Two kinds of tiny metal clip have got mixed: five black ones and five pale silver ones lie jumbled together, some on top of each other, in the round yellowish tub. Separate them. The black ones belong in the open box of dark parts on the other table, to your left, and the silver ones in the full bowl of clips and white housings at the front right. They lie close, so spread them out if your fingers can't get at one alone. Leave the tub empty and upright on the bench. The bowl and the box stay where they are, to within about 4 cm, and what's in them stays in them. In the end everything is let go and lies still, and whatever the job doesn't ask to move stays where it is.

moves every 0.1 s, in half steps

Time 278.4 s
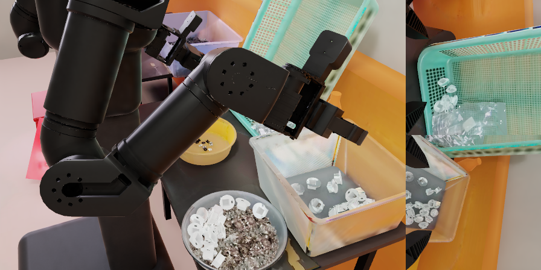C536 R569607402563558552564500423095e457594352 L515640529580556520523502403095e386594490

R485506503497494501500 L492500493501506503500
R471510507495488502500 L485498490503514504500
R432522516489474503500 L467496477504530509500e456468577
R401532524486462506500 L452496467506542514500e447452599
R375546526479452509500 L444500461510552519500
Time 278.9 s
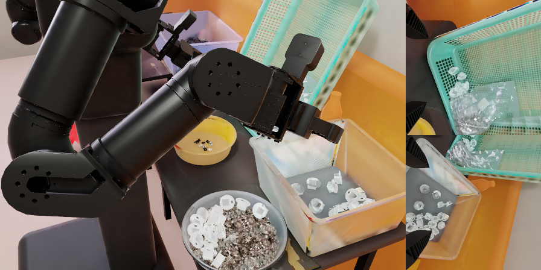C536 R553611406549564559579496439095e449585343 L508639523578562501498505400095e380587505

R364550529476448510500e456400413 L445504454510556519500
R364560524476444510500 L448512449512558520477
R369566516476442510500 L452518442512560520477
R390586493475444512474 L463528430509560521460
R412598478475442512474 L473536428507558520463
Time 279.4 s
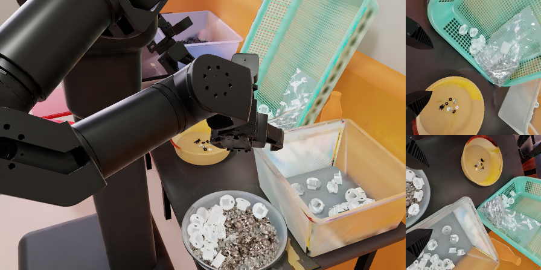C536 R523628409512579560599494488085e448563324 L496644507557576470445508417062e381575530

R443606458477448513460 L487540432508558518461
R466604450479454509460 L494540435510560519474
R486578458486470506463 L505538441509556516478
R494548474491482504476 L514536449509550514488
R499522488496490503488 L515526463506534510493
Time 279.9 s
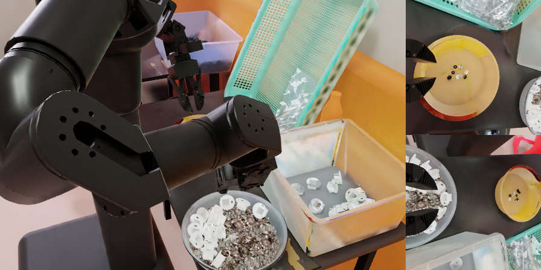C536 R517647401491587549598500518031e464557318 L495654492526586455412501452024e401578545

R499506497 L515514476503520506500
L507506490501510503500
L505502498
hold
hold
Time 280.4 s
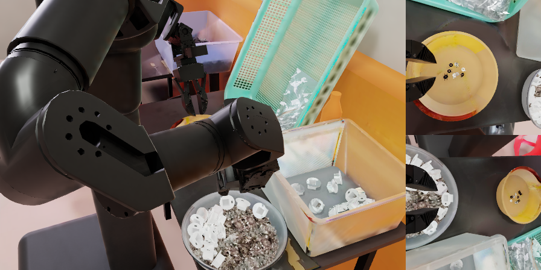C536 R517647400490587549598500519029e465557317 L497655490521586454409500458022e407580545

hold
hold
L500500500500500500506
L500500500500500500506
hold
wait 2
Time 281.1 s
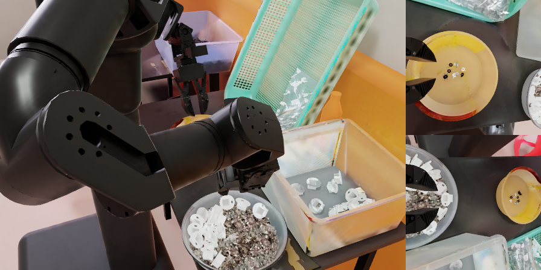C536 R517647401490587549598500519029e465557317 L497655490521586454409500458027e407581545

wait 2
L500508491500496500491
L500518484500494500491
L500538462500490500493
L501556448500484500500
L495552445498486504500
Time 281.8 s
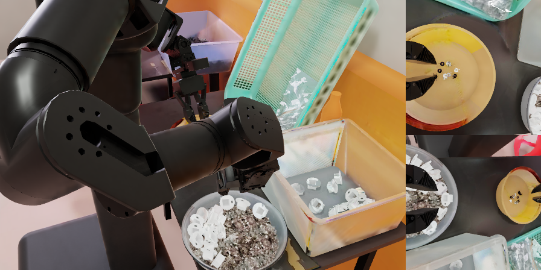C536 R517647401490587549598500519029e465557317 L498663482526586457413501450019e407586539

L495544459498488504500
L500534479500492500500
L494530490
L496520498
L498512499
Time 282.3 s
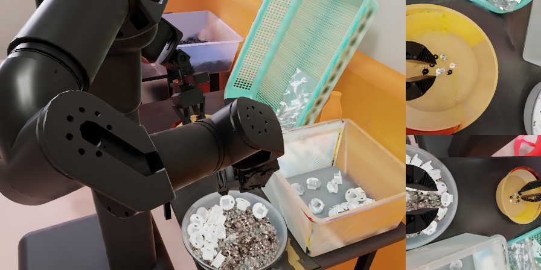C536 R517647401490587549598500519029e465557317 L498670478527586458416500446019e407590533

L498506499
hold
L499500497500500500481
L499500497500500500481
L498502499500500500488
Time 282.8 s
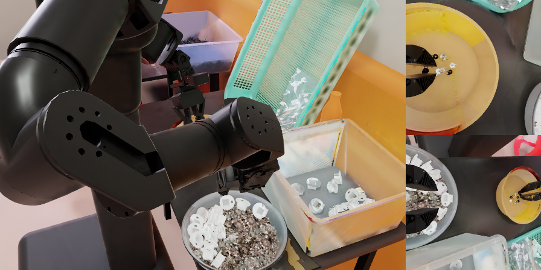C536 R517647401490587549598500519029e465557317 L498670478527587458416500446012e407591533

L498502499500500500489
L498500499500500500489
L500500500499500502489
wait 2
L501484503
L501468503
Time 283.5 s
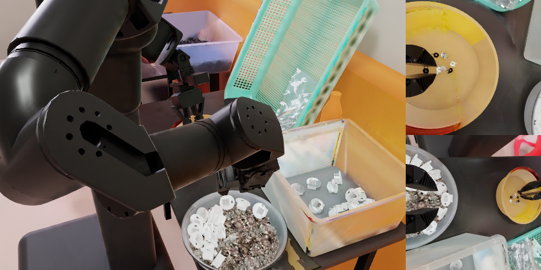C536 R517647401490587549598500519029e465557317 L497669478526587458416499446012e407590534

L498444524
L493432546
L493448551
L492466536
L493484517
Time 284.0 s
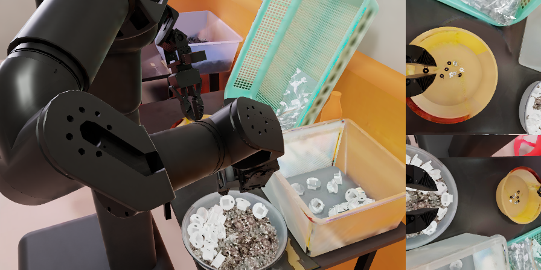C536 R517647401490587549598500519029e465557317 L495658487527587458416500446012e403583540

L499492506
hold
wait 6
L498494512500498500490
L493486526500494500490
L488470560502484501490
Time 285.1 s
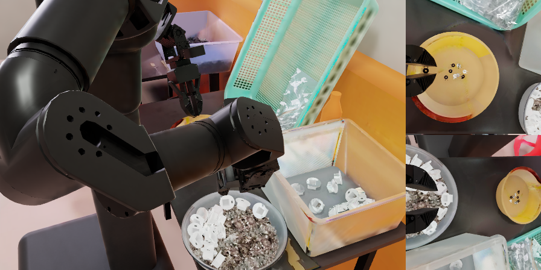C536 R517647401490587549598500519029e465557317 L495656490527586458417499445011e402581542

L483458586502478501490
L488458619504472500490
L490460633504468502490
L494466642504468502490
L499472645504468502490
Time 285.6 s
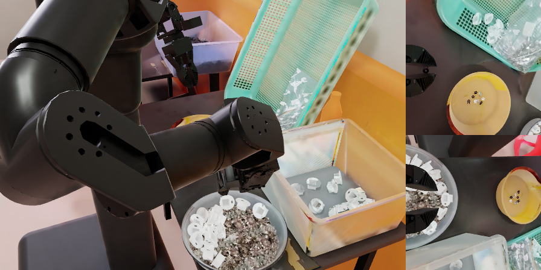C536 R517647401490587549598500519029e465557317 L492645518535587466432499426011e390570545

L501478646503466504490
L503476647502466501490
L503476647502468501490
L501476646503468504490
R498500508 L503474647504466502490
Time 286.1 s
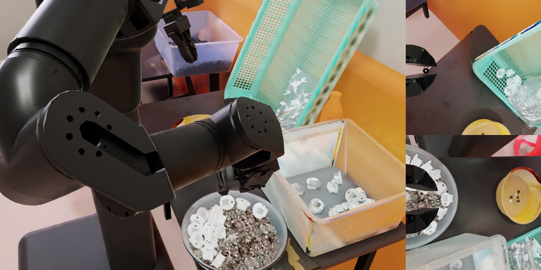C536 R517647401490587549598500519029e465557317 L491640554540589477456497410011e389568545

R493500517500498500500 L507470647504466500490
R486500538501492498500 L505474643502468501490
R481500556501486498500 L505474646502468501490
R473498579500482500500 L504484648502466501490
R471498596500478500500 L504492645501466503490
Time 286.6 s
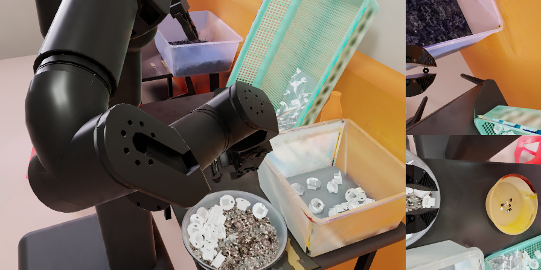C536 R512648414485587547596501530029e475563321 L492634594544590493486499401011e399566552

R476498608503476499500 L503504642501468503490
R483500611503474499500 L506510644502468501490
R497504614503474499500 L504532632502468501490
R509506614501476498500 L502544622501470503490
R523510610500478500495 L502574576499482502490
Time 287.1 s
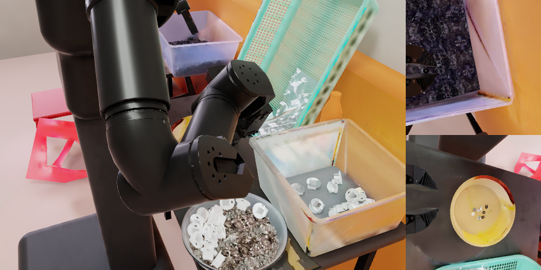C536 R510649441474587543586501550029e491582338 L492642627542590505512500401011e418566558

R527512610502476501495 L504590543500494500490
R521524596501478498495 L499590515
R510532583501480498500 L498572508
R497538564500482500500 L500548504
R495542552500486500500 L500536500
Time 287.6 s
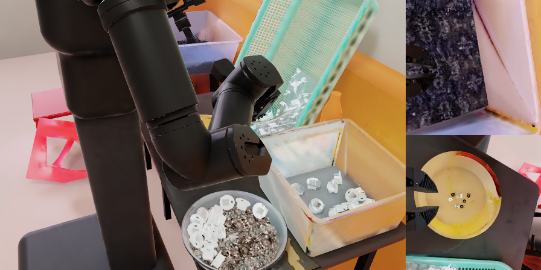C536 R512656462467586538576500565023e501592359 L492660631542591505513500401011e432570556

R492534532498490499500 L502516501500500500517
R494522520 L502504501500500500517
R499510511 L502500501500500500515
R500504504 L500500500500500500506
hold
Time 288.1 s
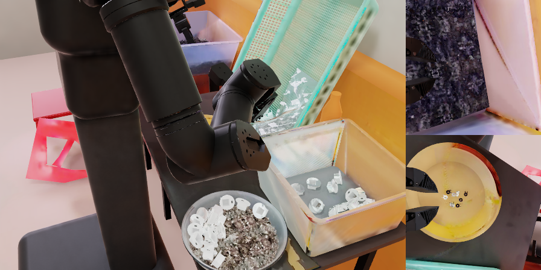C536 R511660466466587536574500568023e502594364 L492661631542590505513500401027e433570556

hold
hold
hold
R496504512502506501500 L500490500
R491510518502512501500 L499480497500504500500
R479522534499530502500 L502452496501512498500
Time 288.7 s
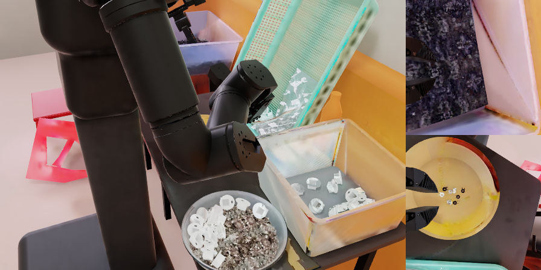C536 R511661469470587539579499562023e499596366 L492658630542590504511499401027e430569556

R471530550499544502500 L500432496501514498500
R460528549501542503500 L501408482501520498500
R464528537501536503500 L500398466499528497500
R479526523499520502500 L499416434501530498500
R486528509499508502500 L500440407501530498500
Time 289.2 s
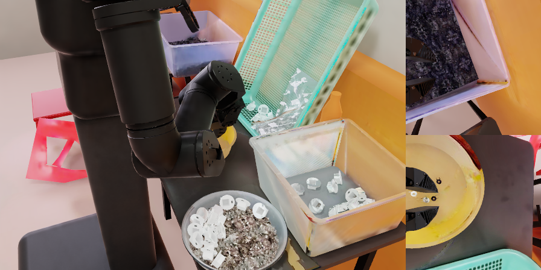C536 R505668479482587547593500537023e486602374 L493636620545589495490499400027e413562559

R500522500 L496470384500530500500
R496516500 L493482383500528500500
R500506500 L491494377498528499500
Re513496498 L489498381499526497500
R498500499499500502477e514496496 L488506380499524497500
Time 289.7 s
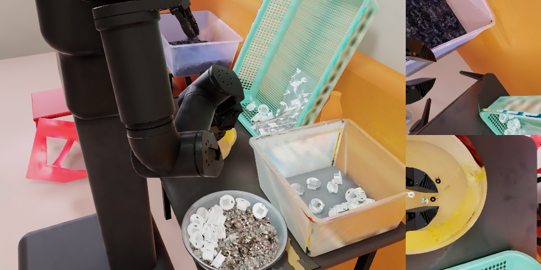C536 R504671479482587547594500535020e486602374 L492632590544588483466499406027e396559555

R504500497500498500477 L485510381500526500500
R501500498500500500486 L485514381498526499500
R502502496500500500487 L485518381499526497500
R498490499500500500487 L484520382499526497500
R500478500500500500487 L484518382499526497500
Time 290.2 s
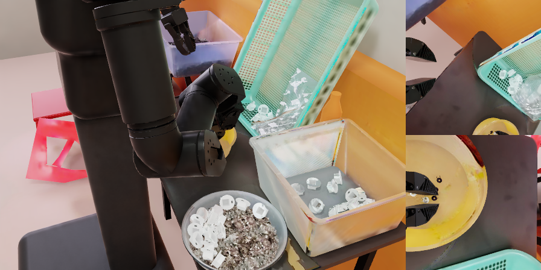C536 R505669479482587547593500536015e487601373 L488636560540588473446500416027e386561548

R499458486 L484518382499524497500
R503444470 L483522380498526499500
R504450446 L484520394498522499500
R505460428 L488514412498518499500
R504476438 L491510441498514499500
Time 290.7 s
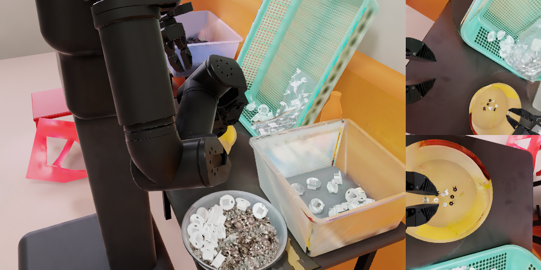C536 R505659468482587546593500536015e488599363 L485640536536587466432500427027e382561545

R501482464 L493506462498510499500
R499492486 L497504485
R498498495 L499500493
hold
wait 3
R500494487500502500490
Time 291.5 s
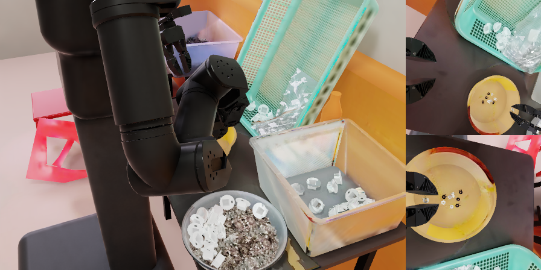C536 R505657463482587547593500536015e486596357 L485641531535586464429500430027e382561545

R498488474500504500490
R498478440498512499490 L502502492
R498470415498518499490 L502506483
R502472387499520502490 L507510458500504500500
R505474373499522502490 L512514440500508500500
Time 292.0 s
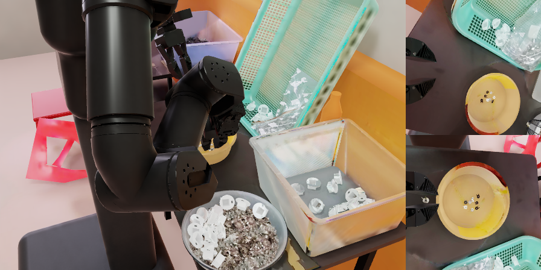C536 R506651443488587548597501523015e478588341 L485643526534587464428500430027e384562545

R524486363496524498490 L514518415498510499500
R535496367498522499490 L516522402498510499500
R554506366496524500490 L519524390498514499500
R565512367494526499490 L520524391498514499500
R568516371496526498490 L520526391498512499500
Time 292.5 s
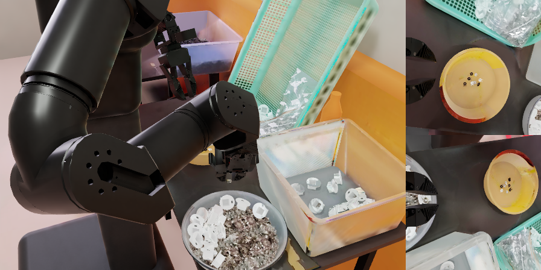C536 R517650411498587549600500503015e463570324 L489650502531587461422500437027e393571546

R567518372496526498490 L522528392498512499500
R552534392496524500490 L524534404498512499500
R539548412497520501490 L523542419498510499500
R522556442497516501490e495506504 L521548436500510500492
R515558460497512501490e503510506 L521550443499508502492
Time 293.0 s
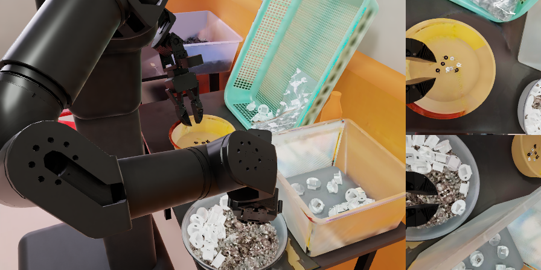C536 R527661389507588546599500486015e456567324 L494660481528587459417500444024e403585539

R504546484 L517544464497506501493
R502534492 L510536478
R500518500500502500515 L506530494
R499506502500502500515 L503524495
R501502503500500500512 L503514499
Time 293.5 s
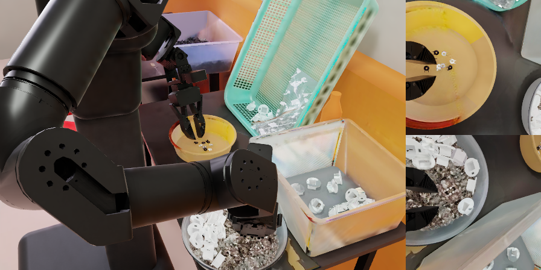C536 R527666387507588546599500484023e457569325 L496668477527586457416499446019e407589535

R502500501501500498505 L501504498
hold
hold
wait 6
R499488502500496500500 L502508501
R498474504500490500500 L504518502
